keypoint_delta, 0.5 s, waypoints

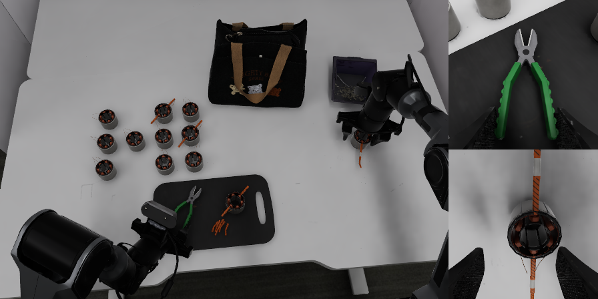R 326 845 444, 0 100 -2, 96 0 -27, 62. L -124 874 235, 32 71 62, 89 0 -46, 48. Camera 897, -1 90 44, 100 1 0

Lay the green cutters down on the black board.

R515493507496499507505499507 L500500500520499490481499511
